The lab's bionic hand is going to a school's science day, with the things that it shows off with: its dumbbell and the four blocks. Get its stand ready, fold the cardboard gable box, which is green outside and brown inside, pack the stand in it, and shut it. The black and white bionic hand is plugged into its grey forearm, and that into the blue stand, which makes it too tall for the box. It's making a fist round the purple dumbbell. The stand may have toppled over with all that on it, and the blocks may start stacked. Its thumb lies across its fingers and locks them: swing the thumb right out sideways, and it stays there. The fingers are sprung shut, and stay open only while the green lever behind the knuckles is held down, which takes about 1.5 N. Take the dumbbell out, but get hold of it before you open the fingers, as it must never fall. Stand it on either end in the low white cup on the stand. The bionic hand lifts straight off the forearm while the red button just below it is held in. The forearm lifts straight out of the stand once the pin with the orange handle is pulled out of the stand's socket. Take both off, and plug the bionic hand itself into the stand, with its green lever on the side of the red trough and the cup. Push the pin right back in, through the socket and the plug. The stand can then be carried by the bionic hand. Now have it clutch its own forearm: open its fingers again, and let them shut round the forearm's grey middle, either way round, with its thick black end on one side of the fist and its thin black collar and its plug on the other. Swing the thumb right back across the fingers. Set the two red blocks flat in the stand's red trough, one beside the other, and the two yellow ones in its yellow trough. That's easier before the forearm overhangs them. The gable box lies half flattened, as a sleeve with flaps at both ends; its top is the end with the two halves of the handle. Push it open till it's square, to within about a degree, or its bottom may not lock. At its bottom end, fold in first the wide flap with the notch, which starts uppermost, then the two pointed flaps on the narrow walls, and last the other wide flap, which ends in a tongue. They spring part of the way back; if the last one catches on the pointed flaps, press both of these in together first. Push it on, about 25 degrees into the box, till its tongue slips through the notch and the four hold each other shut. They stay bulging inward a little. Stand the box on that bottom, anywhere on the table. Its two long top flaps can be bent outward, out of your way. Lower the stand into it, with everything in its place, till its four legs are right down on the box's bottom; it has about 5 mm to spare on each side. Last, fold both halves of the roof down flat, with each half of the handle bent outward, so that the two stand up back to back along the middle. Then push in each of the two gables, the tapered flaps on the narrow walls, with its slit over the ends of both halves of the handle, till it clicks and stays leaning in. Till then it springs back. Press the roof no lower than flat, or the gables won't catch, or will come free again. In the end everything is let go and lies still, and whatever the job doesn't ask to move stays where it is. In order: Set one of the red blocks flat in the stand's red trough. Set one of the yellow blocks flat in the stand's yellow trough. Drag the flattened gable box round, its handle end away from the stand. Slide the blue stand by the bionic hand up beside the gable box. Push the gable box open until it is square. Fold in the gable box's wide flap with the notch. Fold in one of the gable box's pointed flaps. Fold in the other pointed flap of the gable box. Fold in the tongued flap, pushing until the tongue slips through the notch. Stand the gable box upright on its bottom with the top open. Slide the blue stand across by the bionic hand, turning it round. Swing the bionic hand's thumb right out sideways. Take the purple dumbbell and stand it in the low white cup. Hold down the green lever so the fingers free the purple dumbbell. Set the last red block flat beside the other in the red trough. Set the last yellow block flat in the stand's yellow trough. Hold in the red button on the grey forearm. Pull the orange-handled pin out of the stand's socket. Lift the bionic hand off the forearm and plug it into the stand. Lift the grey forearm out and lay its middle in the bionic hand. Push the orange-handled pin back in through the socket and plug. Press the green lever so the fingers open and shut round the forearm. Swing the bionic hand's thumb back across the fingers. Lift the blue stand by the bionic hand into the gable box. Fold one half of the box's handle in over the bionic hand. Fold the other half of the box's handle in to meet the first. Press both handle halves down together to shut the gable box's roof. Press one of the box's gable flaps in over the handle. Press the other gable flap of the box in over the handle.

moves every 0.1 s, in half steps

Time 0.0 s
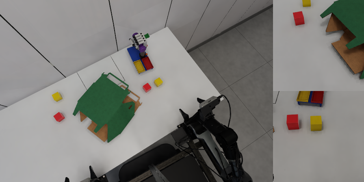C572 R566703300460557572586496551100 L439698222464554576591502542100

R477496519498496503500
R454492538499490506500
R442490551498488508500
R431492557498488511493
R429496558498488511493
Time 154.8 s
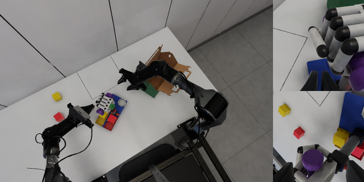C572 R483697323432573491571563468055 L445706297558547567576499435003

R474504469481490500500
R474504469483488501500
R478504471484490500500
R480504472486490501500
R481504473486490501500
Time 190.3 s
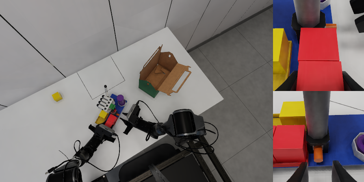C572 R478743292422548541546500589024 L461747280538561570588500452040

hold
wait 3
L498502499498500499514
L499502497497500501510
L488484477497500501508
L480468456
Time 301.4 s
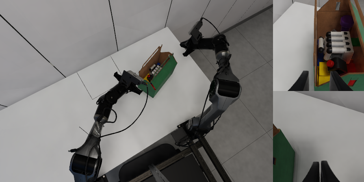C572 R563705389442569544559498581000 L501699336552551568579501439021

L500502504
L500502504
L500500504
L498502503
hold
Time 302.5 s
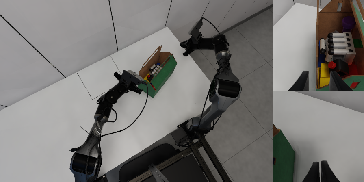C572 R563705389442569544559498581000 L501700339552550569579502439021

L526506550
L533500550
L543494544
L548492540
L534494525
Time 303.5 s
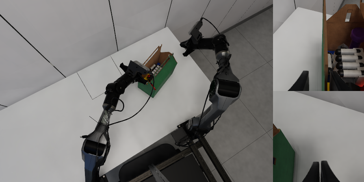C572 R563705389442569544559498581000 L507701351551550570580503440021

L506494497502502501479
L504494498502502501479
L501496498502502501492
L500496500
hold
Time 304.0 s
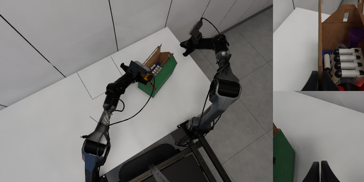C572 R563705389442569544559498581000 L508701350551550569579503439002

hold
L510498492508500510498
L518500485517498519498
L530504476521498524498
L537508473521498527498
L536516475508498510498
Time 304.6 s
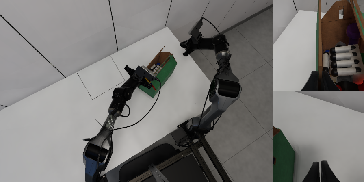C572 R563705389442569544559498581000 L513702347545550574577520440002

L533522475497500494498
L526524480484500479498
L520524486478500471498
L511516493484500479498
L505510496491500488498
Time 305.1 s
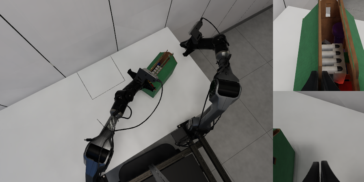C572 R563705389442569544559498581000 L517705343551550570579506438002

L503506499496498495498
L500504500
L500504500499498497514
L500504500499498497511
L500504500499500497507
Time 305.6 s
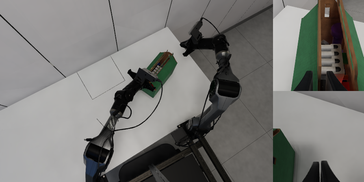C572 R563705389442569544559498581000 L517705343552550569579503439013

L500504500
L499504502
L497504501
L488486488
L479470476
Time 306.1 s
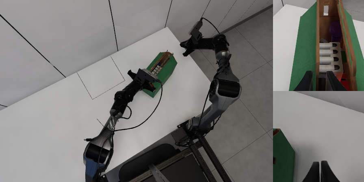C572 R563705389442569544559498581000 L517705342552550569579503438013

L474450469
L470436464
L479454473
L486478485
L492496493
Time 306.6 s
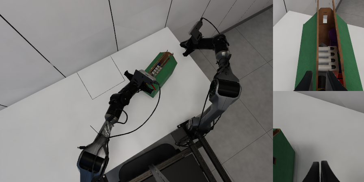C572 R563705389442569544559498581000 L514696338552548570579504439013

L496504495
L498500496
hold
L502494497500500500525
L506492494498500499525
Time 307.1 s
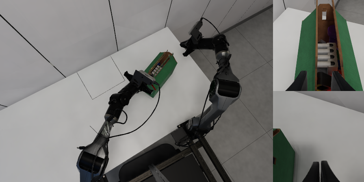C572 R563705389442569544559498581000 L514697337552550569579503438024

L508492491499498497538
L511492490498500496526
L514490488498500496538
L517490487498500496526
L515494490499500497513
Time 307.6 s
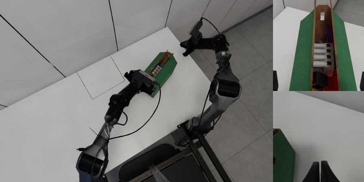C572 R563705389442569544559498581000 L514695335552550569580500439087

L511498493
L508500495
L505498499
L507496500
L507496500
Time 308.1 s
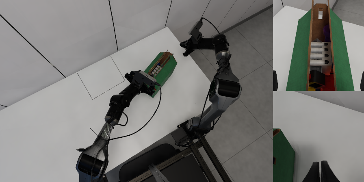C572 R563705389442569544559498581000 L515696334553551568579500439087

L506496501
L503496502
L501496503
L501496503
hold
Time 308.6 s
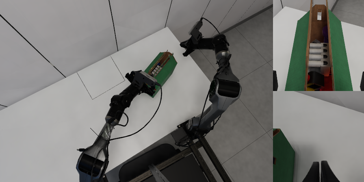C572 R563705389442569544559498581000 L515696334553550569579500439087

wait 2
L516508521499502502500
L532520540496502502500
L546534553492502505500
L549552550489502507500
L535560535485502510471
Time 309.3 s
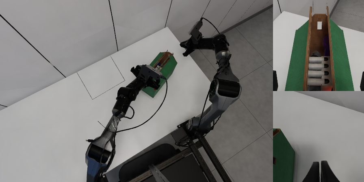C572 R563705389442569544559498581000 L523698343553551568579501439081

L521560519481502512471
L508558507481502512461
L502556501481500512475
L498554499483500513475
L498552496484500511486
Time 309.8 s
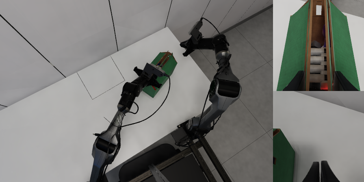C572 R563705389442569544559498581000 L525706346549560563579500438026

L493548491487500511487
L491548488488500509493
L489548484488500509493
L485544482488500509500
L488538486489500507500
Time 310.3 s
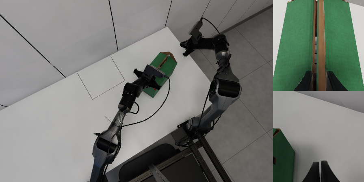C572 R563705389442569544559498581000 L524711344547564560579500439013

L488536488491502507500
L490538489491500507500
L489538491492500505500
L490536494495500504500
L491538495495502504500
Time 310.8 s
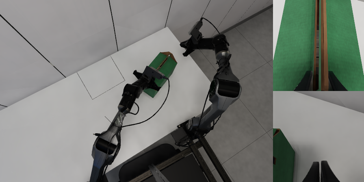C572 R563705389442569544559498581000 L523713343546565560579500439013

L491540495494502506500
L491534495494502506500
L493530496494500503500
L493528496494500503500
L493528496494500503500
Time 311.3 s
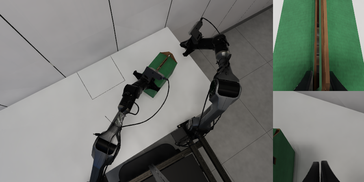C572 R563705389442569544559498581000 L523714343546566559579500438013

L493528496494500503500
L493528496494500503500
L493524496495500504500
L495518497
L497514498
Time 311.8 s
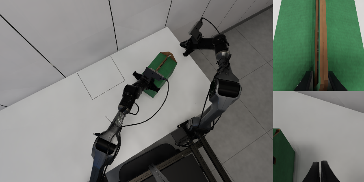C572 R563705389442569544559498581000 L523716342546567558579500438013

L497510501
L498508499
L498508499
L498504499
L498504499
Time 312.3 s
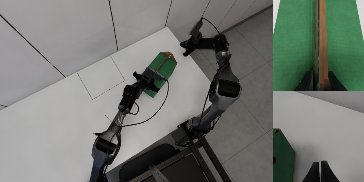C572 R563705389442569544559498581000 L523717342545568558579500438013

hold
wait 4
L499500502
L499504502
L500506500
L502508501
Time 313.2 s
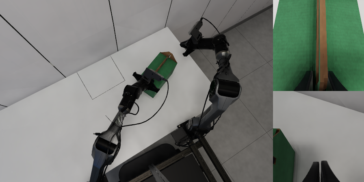C572 R563705389442569544559498581000 L522718342545568558579500438013

L502504501
hold
hold
hold
R482510480
R463522460
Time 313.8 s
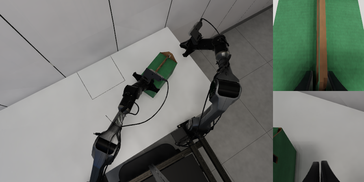C572 R563706388442569543559499581000 L522718342545568558579500438013

R449532444
R442530445
R449516456
R458504466
R466494475
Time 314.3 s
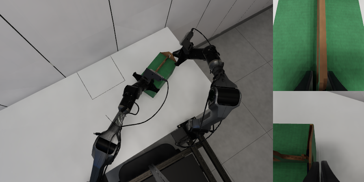C572 R553712378441569542558500581000 L522719342545568558579500438013

R469490477
R473496479
R474500478
R475506476
R478508478
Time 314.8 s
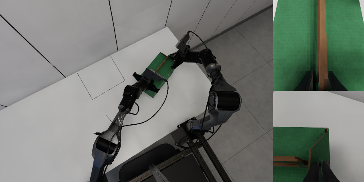C572 R548712374442569543558498581000 L522719342545568558579500438013

R484506484
R491502492
R492500493
R495500492
R495502492
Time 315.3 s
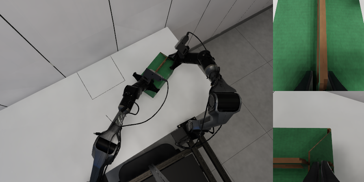C572 R546712373442569545560498580000 L522719342545568558579500438013

R495500492
R509494508
R525486524
R537480536
R544482540
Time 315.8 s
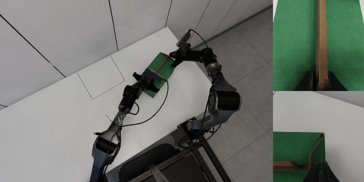C572 R548709376441568545559498581000 L522719342545568558579500438013

R541488533
R529496522
R525498517
R525498517
R527496518
